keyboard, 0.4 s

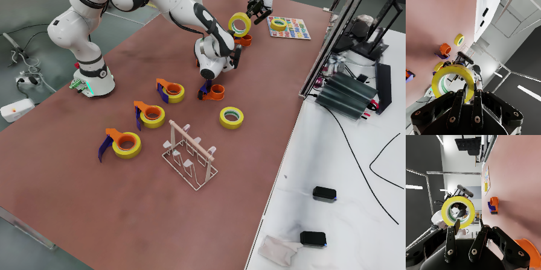R 199 664 1158, 42 1 91, -1 100 0, 57. L 274 583 1223, -40 1 -92, 55 -80 -25, 21. Camera 873, 5 80 60, 100 -6 0

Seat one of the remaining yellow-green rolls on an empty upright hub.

L> x21
